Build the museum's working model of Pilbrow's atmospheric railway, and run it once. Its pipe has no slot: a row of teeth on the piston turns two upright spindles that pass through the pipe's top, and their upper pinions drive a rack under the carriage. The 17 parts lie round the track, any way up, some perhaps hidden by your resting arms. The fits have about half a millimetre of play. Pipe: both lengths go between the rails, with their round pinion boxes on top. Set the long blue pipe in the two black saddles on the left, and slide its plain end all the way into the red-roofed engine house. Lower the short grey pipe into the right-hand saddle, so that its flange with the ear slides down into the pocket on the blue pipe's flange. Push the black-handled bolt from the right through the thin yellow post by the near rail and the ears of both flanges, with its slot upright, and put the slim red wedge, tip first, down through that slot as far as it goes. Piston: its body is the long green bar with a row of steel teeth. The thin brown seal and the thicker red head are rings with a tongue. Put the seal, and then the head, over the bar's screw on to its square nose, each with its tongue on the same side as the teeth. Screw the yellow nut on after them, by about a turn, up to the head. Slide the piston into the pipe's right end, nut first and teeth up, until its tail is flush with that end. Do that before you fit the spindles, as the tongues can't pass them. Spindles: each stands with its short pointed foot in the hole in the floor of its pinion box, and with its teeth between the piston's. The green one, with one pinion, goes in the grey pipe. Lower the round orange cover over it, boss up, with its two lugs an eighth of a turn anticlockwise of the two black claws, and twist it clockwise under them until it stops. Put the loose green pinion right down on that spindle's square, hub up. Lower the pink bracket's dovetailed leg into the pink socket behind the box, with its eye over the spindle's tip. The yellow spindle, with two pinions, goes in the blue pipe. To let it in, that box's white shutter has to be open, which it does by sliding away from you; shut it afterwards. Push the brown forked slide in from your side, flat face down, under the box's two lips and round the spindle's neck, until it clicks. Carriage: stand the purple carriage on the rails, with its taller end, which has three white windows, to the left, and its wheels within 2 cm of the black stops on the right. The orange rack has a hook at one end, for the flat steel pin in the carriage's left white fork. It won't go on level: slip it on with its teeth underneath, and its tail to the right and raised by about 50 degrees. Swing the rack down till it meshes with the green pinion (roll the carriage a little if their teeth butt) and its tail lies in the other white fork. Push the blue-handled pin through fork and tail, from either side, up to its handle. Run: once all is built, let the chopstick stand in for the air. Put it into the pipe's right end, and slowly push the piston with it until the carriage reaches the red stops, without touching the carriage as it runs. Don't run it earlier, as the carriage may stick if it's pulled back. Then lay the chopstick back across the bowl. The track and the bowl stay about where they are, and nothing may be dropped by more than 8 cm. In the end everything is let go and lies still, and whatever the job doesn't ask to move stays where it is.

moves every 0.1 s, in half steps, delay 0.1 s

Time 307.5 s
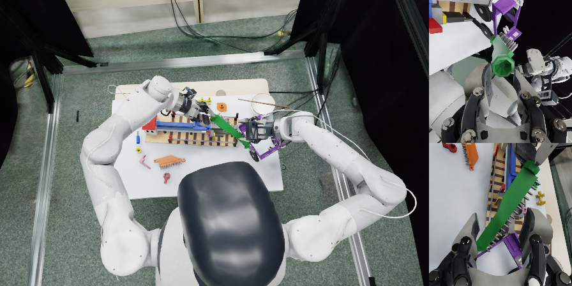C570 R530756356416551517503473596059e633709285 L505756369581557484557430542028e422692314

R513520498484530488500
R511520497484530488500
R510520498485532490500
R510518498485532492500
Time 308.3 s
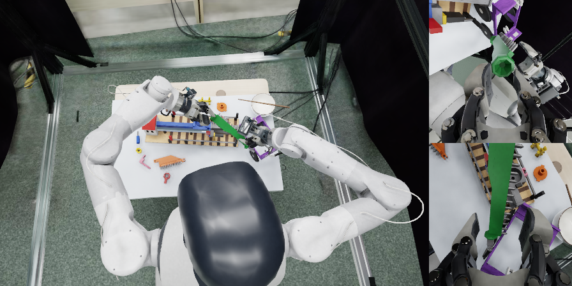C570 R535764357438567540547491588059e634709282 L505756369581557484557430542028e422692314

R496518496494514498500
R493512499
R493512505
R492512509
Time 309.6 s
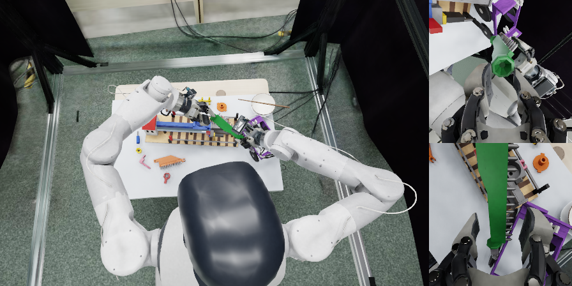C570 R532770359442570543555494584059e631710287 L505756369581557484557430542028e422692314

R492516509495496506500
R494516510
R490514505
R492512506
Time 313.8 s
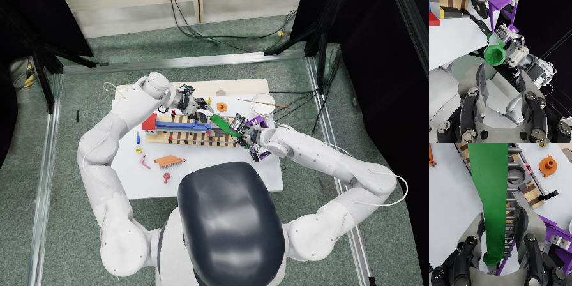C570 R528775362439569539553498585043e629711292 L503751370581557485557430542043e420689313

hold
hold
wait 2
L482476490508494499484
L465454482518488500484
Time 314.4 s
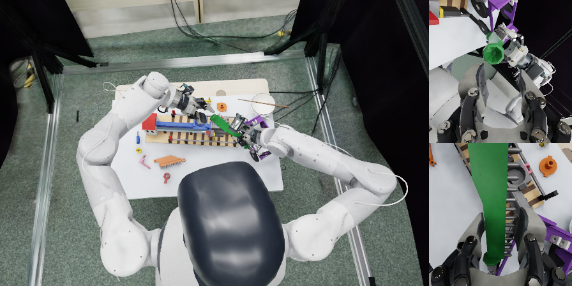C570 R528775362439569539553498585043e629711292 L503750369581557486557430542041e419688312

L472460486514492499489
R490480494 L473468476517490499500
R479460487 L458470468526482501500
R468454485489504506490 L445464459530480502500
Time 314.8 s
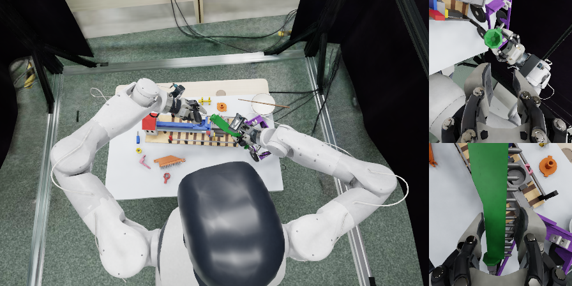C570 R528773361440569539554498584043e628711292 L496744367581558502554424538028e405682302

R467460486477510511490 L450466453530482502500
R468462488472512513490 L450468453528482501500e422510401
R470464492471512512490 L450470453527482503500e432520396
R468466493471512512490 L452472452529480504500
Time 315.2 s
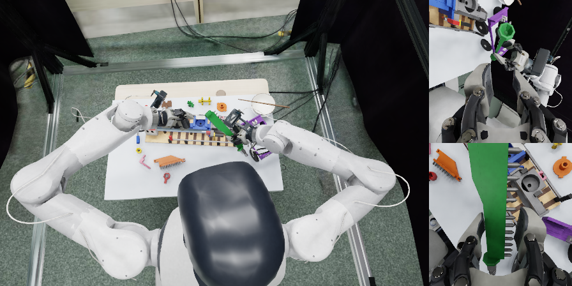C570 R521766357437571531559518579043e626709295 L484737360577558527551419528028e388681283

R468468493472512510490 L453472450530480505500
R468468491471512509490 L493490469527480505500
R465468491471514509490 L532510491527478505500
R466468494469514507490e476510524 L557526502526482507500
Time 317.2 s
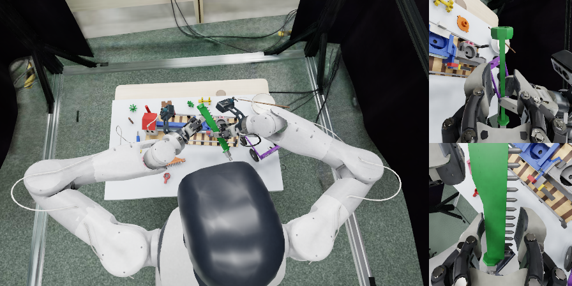C570 R509755353432572514566552555043e619710304 L495743364554543573555417509028e392687291

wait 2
L503504503500496506500
L507508507501494511500
L515506508501498508500
L512504513
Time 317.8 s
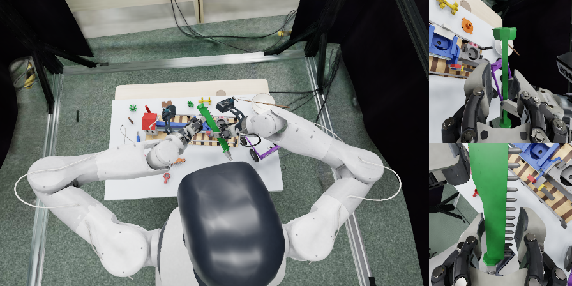C570 R509755353432572514566552555043e619710304 L495744364550546574558419511028e393687293

L506504514
L506506511
L509508511
L506506508
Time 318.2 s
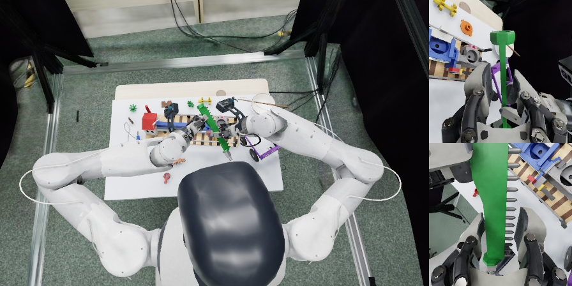C570 R509755353432572514566552555043e619710304 L497745367549546574559420510028e396688295

L503504505
L503502505
L504502504
hold
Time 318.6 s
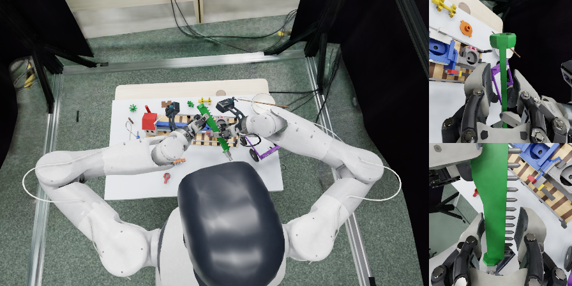C570 R509755353432572514566552555043e619710304 L498746368549546574559420510028e397688297

hold
hold
L500500500500500500473
L500500500500500500473
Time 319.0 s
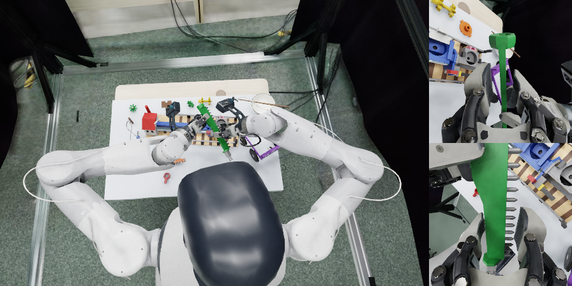C570 R509755353432572514566552555043e619710304 L498746368549546574559420510022e397688297

L500500500500500500485
L499500499500500500492
L499500499500500500492
L500500500500500500492
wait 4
R500500500500500500515
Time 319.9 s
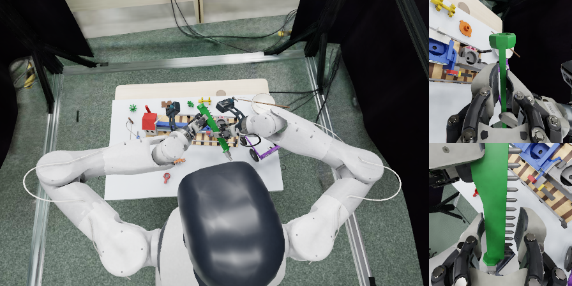C570 R509755353432572514566552555043e619710304 L498746368549546574559420510008e397688297

R500500500500500500515
R500500500500500500513
hold
hold
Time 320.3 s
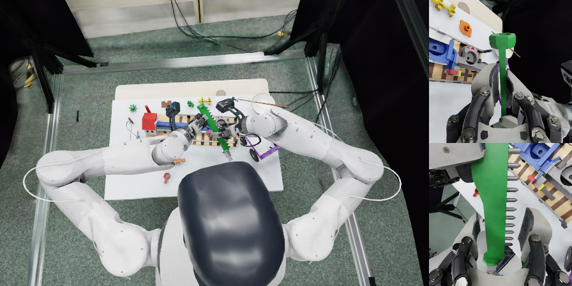C570 R509755353432572514566552555057e619710304 L498746368549546574559420510008e397688297

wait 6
R507492498 L498500496496504496493
R513486498 L497500495494508492492
R512484495 L494498500495506493492
R510486495 L494498500497504495493
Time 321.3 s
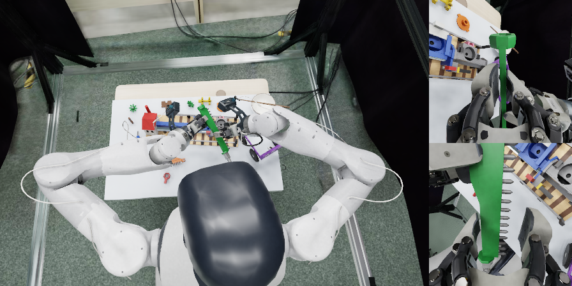C570 R511753353432572514566552554057e620709303 L498747367554546571557418511008e395688295

R510488495 L497498497497504495493
R510488495 L497498497497504495493
R508488494 L499498499495504493492
R505490494 L497500500496504496493
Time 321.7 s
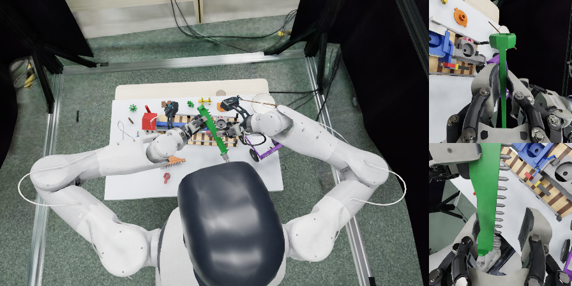C570 R513751353432572514566552554057e622708301 L498747366558546567554416511008e394688294

R501494496
R500498497
hold
hold
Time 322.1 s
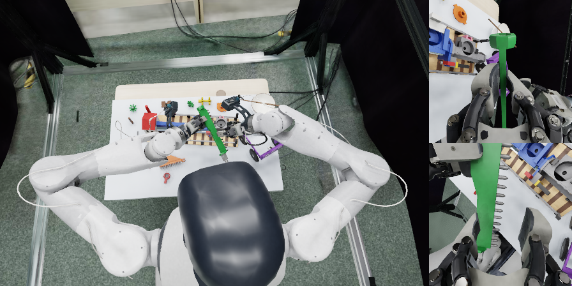C570 R513750352432572514566552554057e622708300 L498747366559547566553416512008e393688293

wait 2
R521496495489506501467 L498500493492510491493
R542492492476514503467 L495500485483520483493
R554496500470520500479 L487504488479520481493
R552502501467520501495 L488504489479518481493
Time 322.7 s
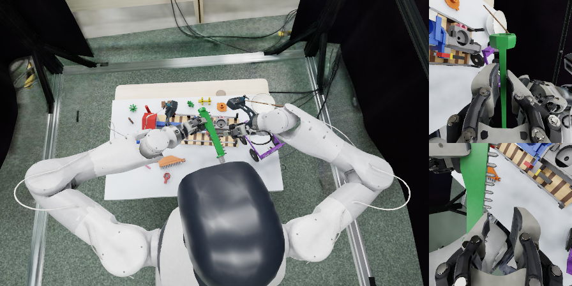C570 R519749350432573509568558544027e625708298 L498746364570546555547413513008e391688290

R550508501469520502500 L488506489479520481493
R550512504467522501500 L488506489476520482493
R550514501466522499500 L487506491475520483493
R550516501467520498500 L489504488476522484493
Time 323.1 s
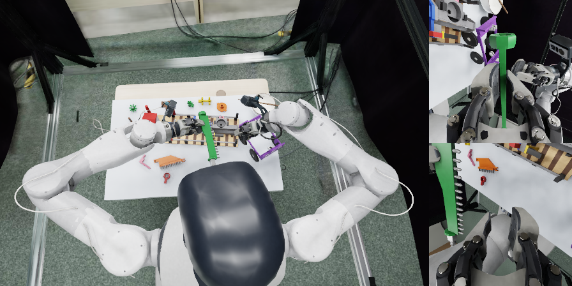C570 R529751350432573502572567518025e627708294 L496747360583543535538410522008e390690289

R550518501467520498500 L491504489478522486493
R550518501467522498500 L491504489477522487493
R548520500467522495500 L492506488474522487493
R548520500467522495500 L492506488474522487493e518526524
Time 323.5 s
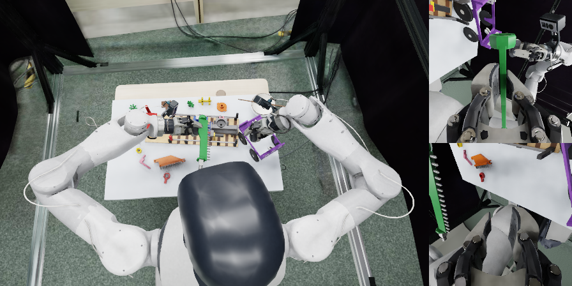C570 R538753349433574494574567491024e629708292 L495747356592538512532411532008e392692292

R548518500467522495500 L492508488475522489493e523528526
R550518501467522495500 L492506491475522489493
R548518500468520493500 L492506488474524490493
R550518501467520492500 L492506488474522493493
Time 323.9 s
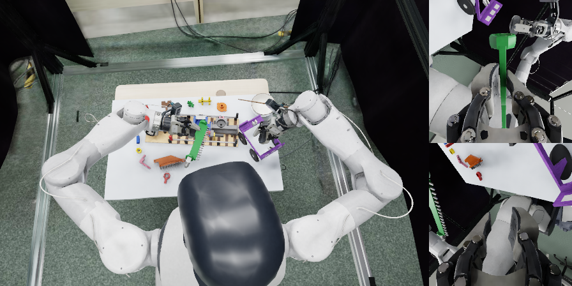C570 R548757349434574486573559465024e630708291 L493747352595529488532415542008e397696297

R550516501467522492500 L497506495484512497493
R548518503468522491500 L500506503
R548520500470520489500
R547520501468520488500 L503502497
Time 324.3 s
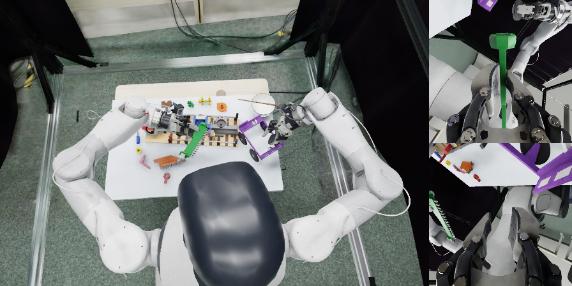C570 R558760348436573478569543442024e629707291 L492747352594526479533418547008e401698301

R545518500468520488500e492452515 L501502496
R548518500469520486500 L501502496
R555524501471520482500
R551524500469520483500 L503502497
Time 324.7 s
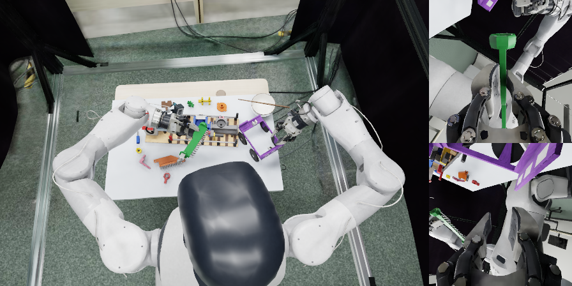C570 R566763348437572470562523425024e628700294 L492747352594526479533418547008e401698301

R535516499481512488500 L503502497
R530518500485510490500
R524518497482512490500e477470520
R527520497484510488500
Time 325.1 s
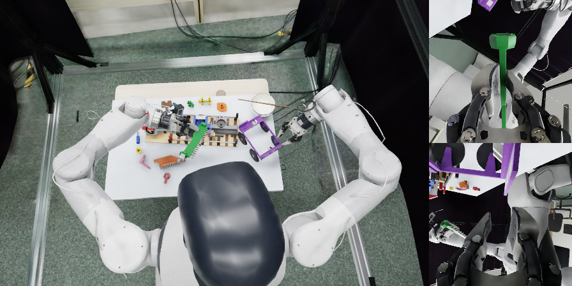C570 R573766347439571465555507417024e624693298 L492748351594526479533418547008e401698301

R523514499490506491500
R508514497496504496500
R500514497
R497516495e484482512
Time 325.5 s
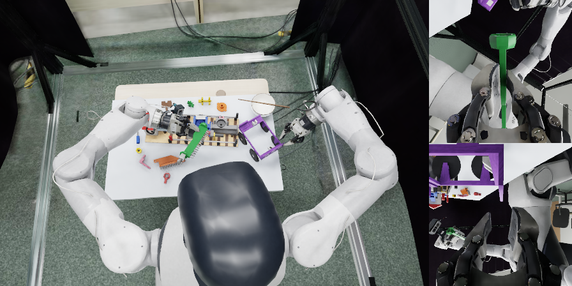C570 R576769347440571464552500414024e621690300 L492748351594526479533418547008e401698301

R497516495e480478514
R504518493
R500516494
R497510495
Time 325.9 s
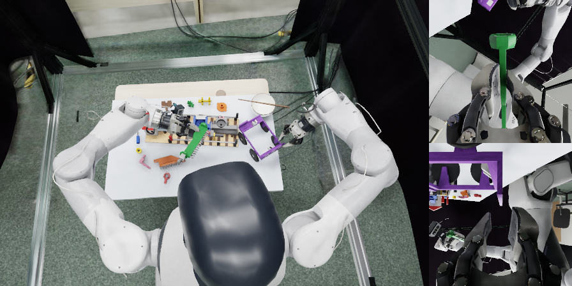C570 R575772346440571464551500414024e619688302 L492748351594526479533418547008e401698301

R497504497e491492508
Re491490508
R504502498
hold
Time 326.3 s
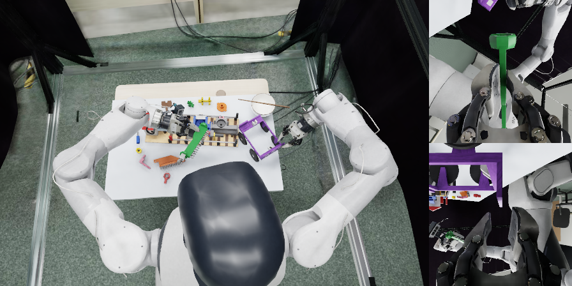C570 R575772346440571464551499414024e618687302 L492748351594526479533418547008e401698301

hold
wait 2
R496506499
R493510496500500497500
R482520490
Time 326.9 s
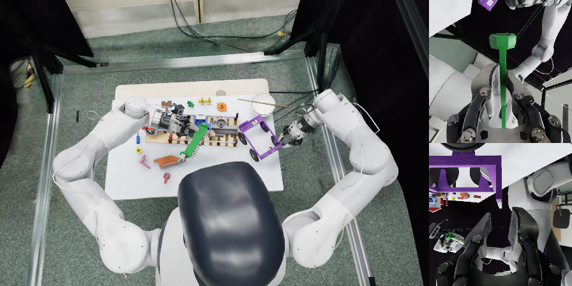C570 R575773346441572464551499414024e618687303 L492748351594526479533418547008e401698301

R478526486e484490512
R479524484e478486515
R491522486
R491516489
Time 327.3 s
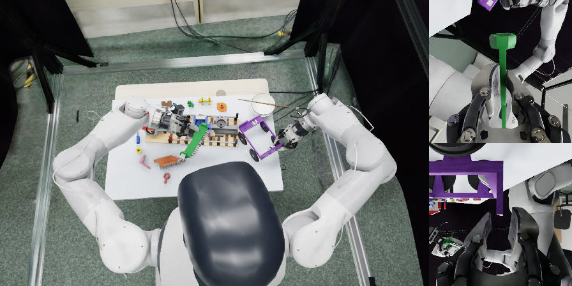C570 R571777344441572464551499414024e616686304 L492748351594526479533418547008e401698301

R490514491
R488512492e480488514
R490512494e475484516
R497512492
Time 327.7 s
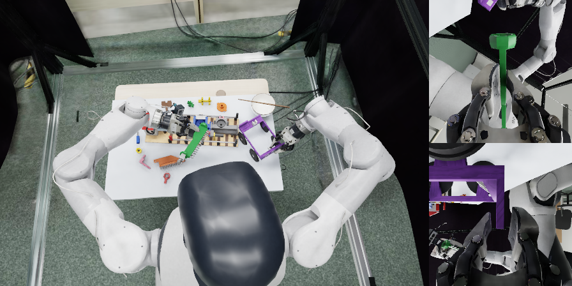C570 R568780342440572464551499414024e614685305 L492748351594526479533418547008e401698301

R495510493
R494508495
R496504496e486492509
R496502499e485492508
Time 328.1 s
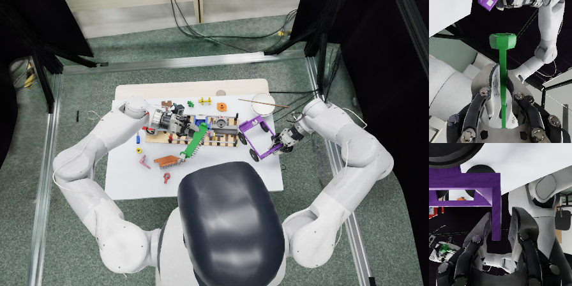C570 R567782341441572464551499414024e612684307 L492748351594526479533418547008e401698301

hold
hold
R500500500500500500475
R500500500500500500475
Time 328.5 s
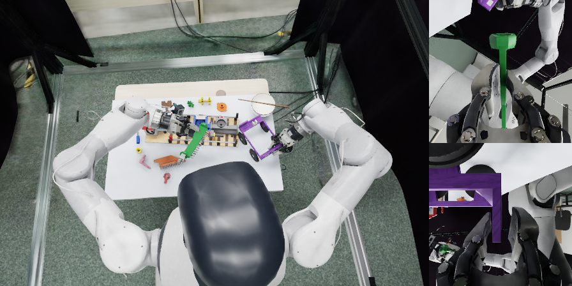C570 R567782341441572464551499414018e611683307 L492748351594526479533418547008e401698301

R500500500500500500488
R500500500500500500494
R500500500500500500494
R500500500500500500494
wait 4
R506492478500502500494
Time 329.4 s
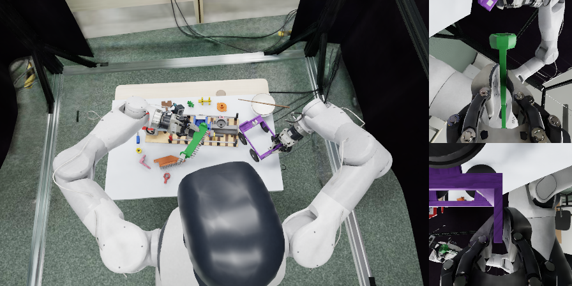C570 R567782341441572464551499414006e612683307 L492748351594526479533418547008e401698301

R512484460500506500494
R495484442499512501494
R476488436500516503494e532464448
R469490432500516503494e524464452
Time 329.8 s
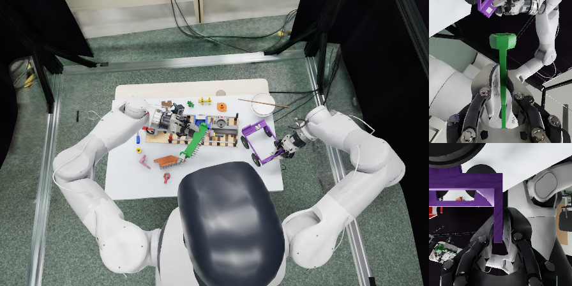C570 R567781333439573468546499411006e617679300 L492748351594526479533418547008e401698301

R471494434500516500494
R466494433500518503494
R466494435499516504494
R476494455499510504494
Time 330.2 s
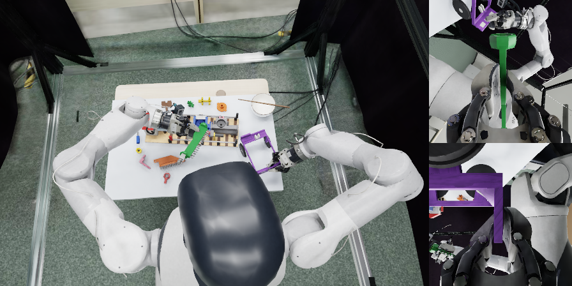C570 R561780320436573476534499406006e622674290 L492748351594526479533418547008e401698301

R481496464500508503494
R483498468501510501494e503486481
R481498467500508503494e502486483
R487498472499506501494
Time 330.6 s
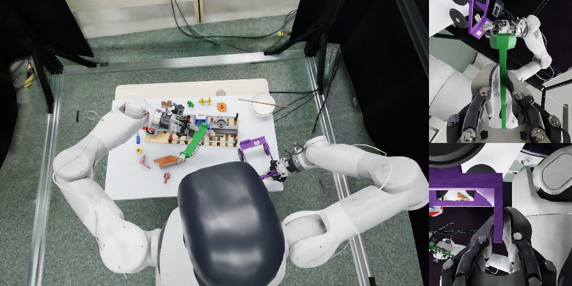C570 R557780313433572481528500404006e624671285 L492748351594526479533418547008e401698301

R487498478
R492498488500504500494
R492500491
R492504491501502501494
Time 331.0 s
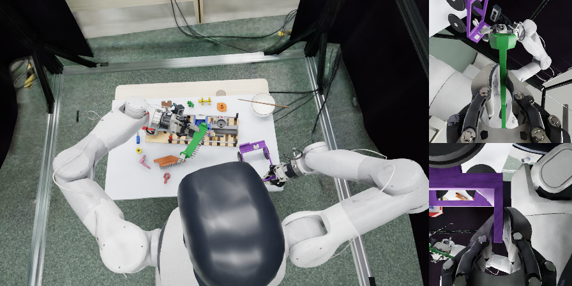C570 R556780309433572482525499403006e625670283 L492748351594526479533418547008e401698301

R492506488500504503494
R492506488
R492506488
R495502493
